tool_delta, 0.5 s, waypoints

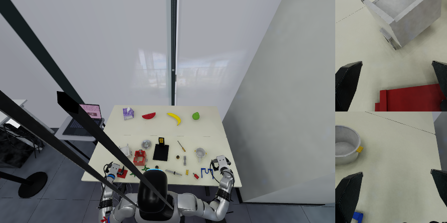R 338 904 346, 2 52 85, 96 -25 13, 82. L -393 949 329, 2 47 88, 90 39 -22, 82. Camera 1005, -2 74 67, 100 3 0

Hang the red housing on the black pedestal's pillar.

L554630481502534458500
